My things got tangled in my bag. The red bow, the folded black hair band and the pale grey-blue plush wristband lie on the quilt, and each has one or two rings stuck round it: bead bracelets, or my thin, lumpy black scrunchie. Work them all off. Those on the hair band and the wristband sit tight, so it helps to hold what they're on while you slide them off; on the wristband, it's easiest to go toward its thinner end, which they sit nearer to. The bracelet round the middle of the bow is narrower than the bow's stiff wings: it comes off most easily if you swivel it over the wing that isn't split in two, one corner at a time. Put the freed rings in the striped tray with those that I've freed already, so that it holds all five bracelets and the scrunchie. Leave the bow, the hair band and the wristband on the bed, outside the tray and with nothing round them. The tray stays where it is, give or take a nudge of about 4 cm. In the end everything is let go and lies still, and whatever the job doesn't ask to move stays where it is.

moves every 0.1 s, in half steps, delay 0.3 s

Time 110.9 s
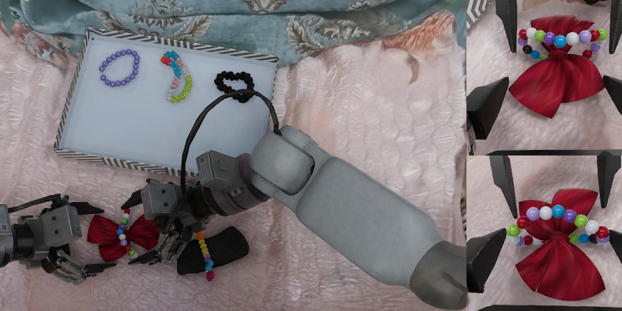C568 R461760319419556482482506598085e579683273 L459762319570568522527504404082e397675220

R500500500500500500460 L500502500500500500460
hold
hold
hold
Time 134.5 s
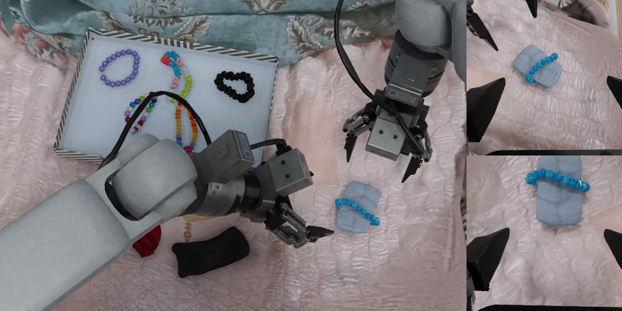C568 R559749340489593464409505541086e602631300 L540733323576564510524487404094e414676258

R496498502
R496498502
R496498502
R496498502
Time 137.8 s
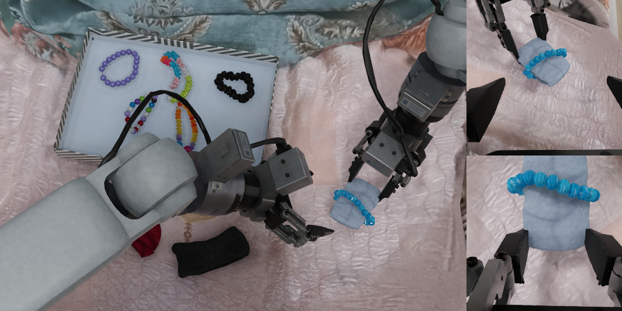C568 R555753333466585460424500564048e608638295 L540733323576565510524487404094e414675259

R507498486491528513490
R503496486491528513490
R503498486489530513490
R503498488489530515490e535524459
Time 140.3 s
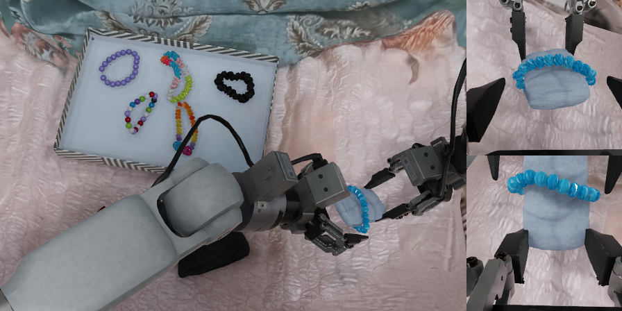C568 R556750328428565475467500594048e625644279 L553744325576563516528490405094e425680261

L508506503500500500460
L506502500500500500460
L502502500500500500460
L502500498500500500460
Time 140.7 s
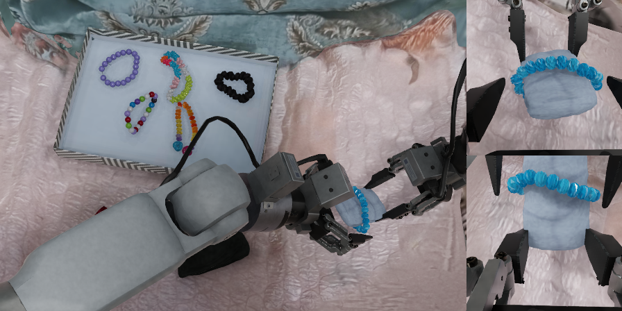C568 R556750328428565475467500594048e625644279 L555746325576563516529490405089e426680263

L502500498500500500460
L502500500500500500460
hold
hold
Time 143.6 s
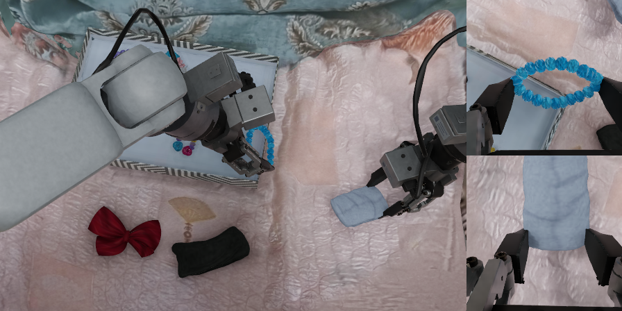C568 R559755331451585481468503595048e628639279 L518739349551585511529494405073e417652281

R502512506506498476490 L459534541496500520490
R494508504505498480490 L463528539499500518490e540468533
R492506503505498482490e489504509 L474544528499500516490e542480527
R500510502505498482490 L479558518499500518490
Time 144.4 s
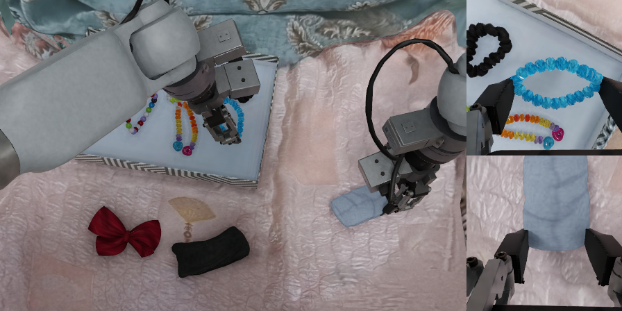C568 R561760333477596488468505595048e625637283 L506751363530595508528499404073e431644292

R500506500 L496532500e522502506
R500506500 L500524500e518498505
R498506500 L494518504
R498504500 L496514504
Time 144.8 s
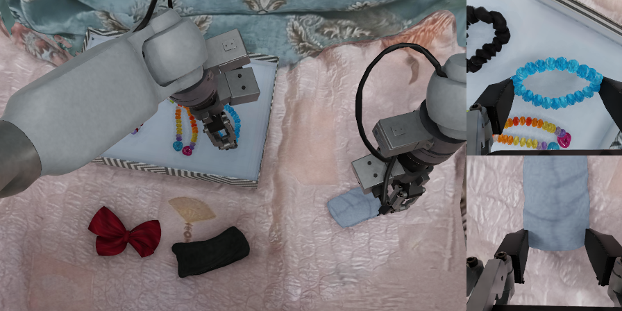C568 R560760333479597489469504595048e624638284 L505757363526596508529500404073e436646293

R498504498 L498512500
R496508498 L498508498
R496514498
R498514498
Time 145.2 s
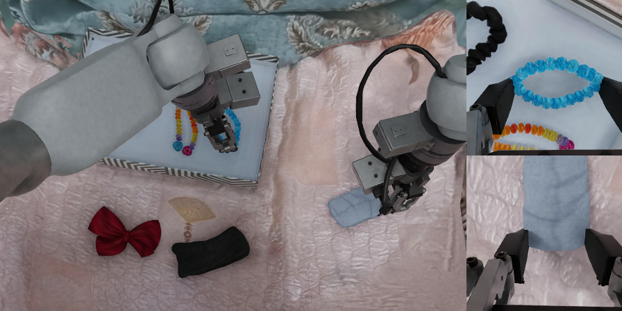C568 R560761333479597489469504595048e623638284 L505761364526596508529500404073e438647294

R498508500500498500525 L500502498500500502517e506492504
R498504500500498500525 L500502498500500502517e506492504
R498502498500500500522 L500498502500500500514
R498502498498500500508 L500498502500500500505
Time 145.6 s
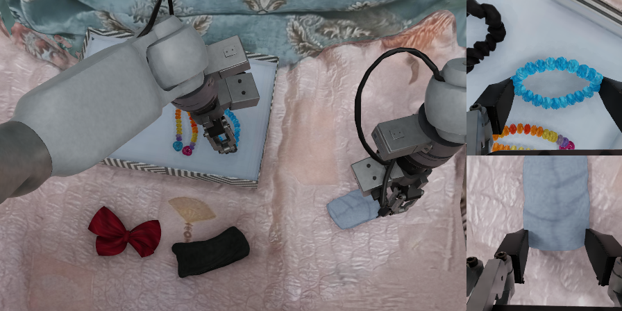C568 R560763333479597489468504595049e623639284 L505761363525596508529500404073e438647294

hold
hold
R496500498
R496500498
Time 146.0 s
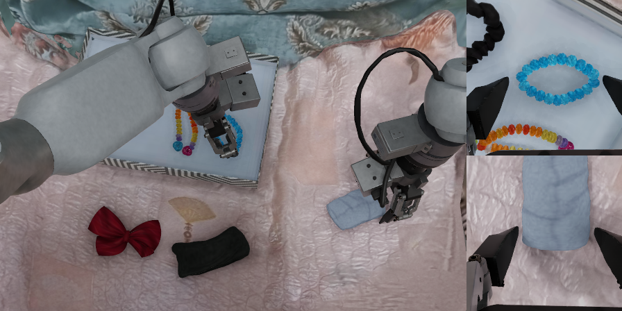C568 R560763333479597488468505595071e622639284 L505761363525597508529500404088e439646294

hold
hold
hold
hold
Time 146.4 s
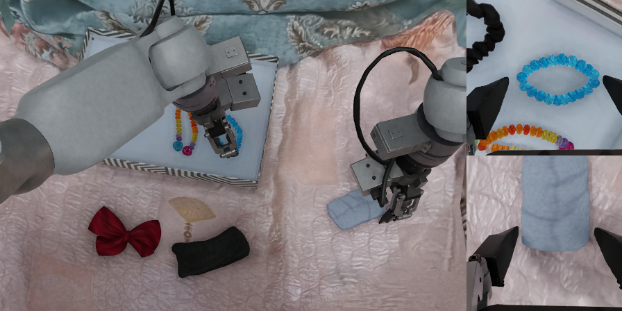C568 R560763333479597488468505595071e623638284 L505761364525597508529500404089e438645294

R506462500 L494466500500500496500
R512424503 L486430499503500492500
R517402511 L484410503505500490500
R513402509 L490412497503502490500
R512402507 L497414492503502488500
R514402507 L490414493503500488500
R508440507e519486481 L494450496502500494500e470464494
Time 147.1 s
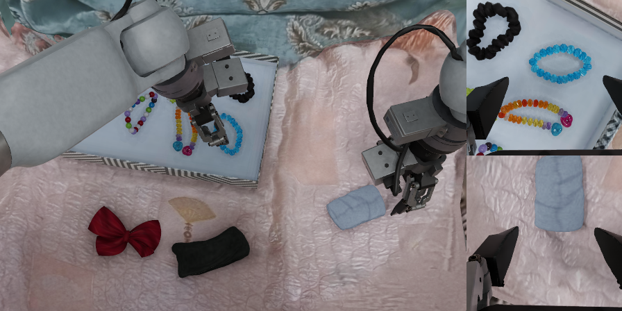C568 R563749333480597487468506595071e627632282 L501748364529595509529500404089e429639293

R502480506e509504489 L504484496e496480502
L502502494
hold
hold
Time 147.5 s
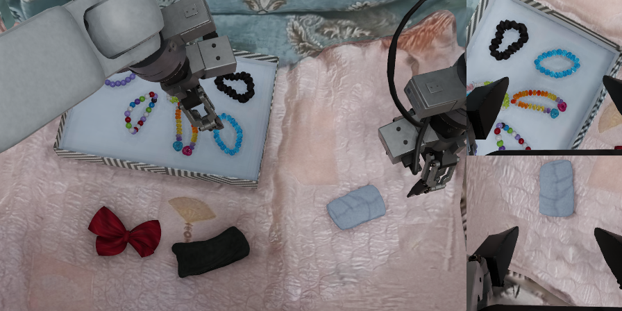C568 R564735334479597488468505595071e632626279 L500735363535593511530500405089e420632291

hold
hold
hold
hold
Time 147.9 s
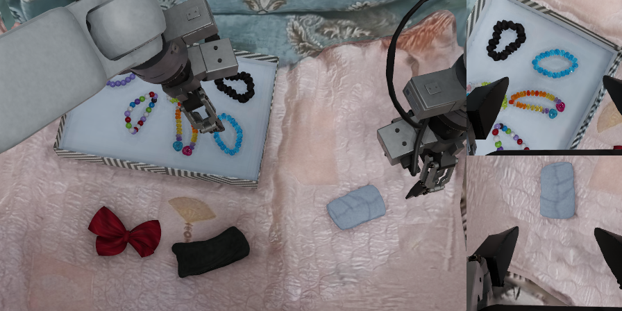C568 R564735334479597488468505595071e632627279 L500735363534593511529500404089e420631291

hold
hold
hold
hold
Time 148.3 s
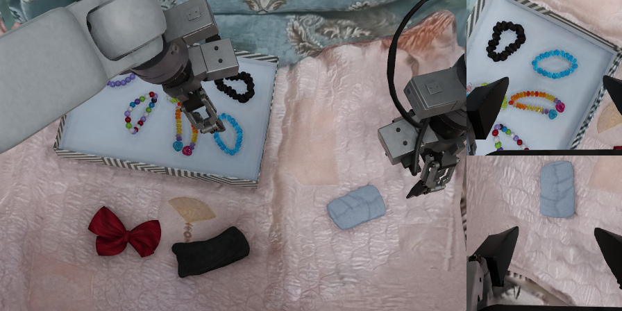C568 R564735334479597488468505595071e632627279 L500735363534593511529500404089e420631291

hold
hold
hold
hold
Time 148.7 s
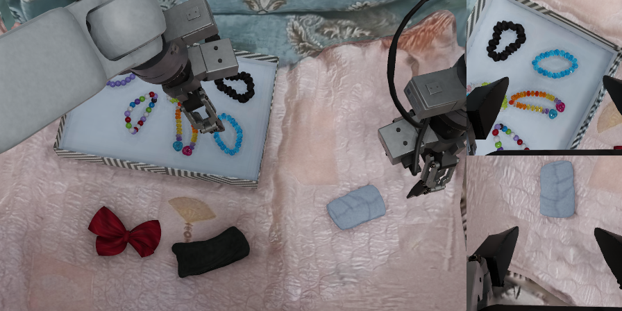C568 R564735334479597488468505595071e632627279 L500735363534593511529500404089e420631291

done
